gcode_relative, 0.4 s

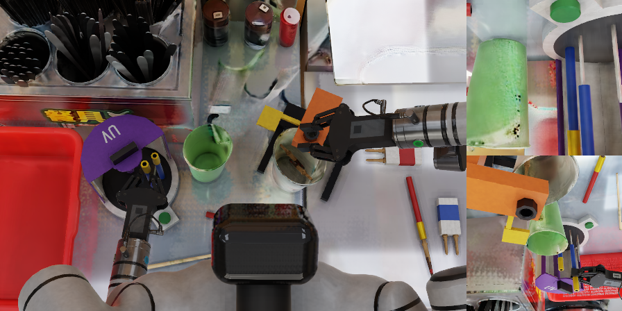R 270 -78 343, 12 84 -53, -99 14 0, 25. L 276 190 155, 98 -10 -18, 11 99 0, 11. Camera -62 38 1220, 33 0 -95, -1 -100 0

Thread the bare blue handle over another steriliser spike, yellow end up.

T1 G91 G1 X0.0 Y0.0 Z0.0 A0.0 B0.0 C0.0 S26.2
T2 G91 G1 X0.0 Y0.0 Z-7.7 A0.0 B0.0 C0.0 S0.0
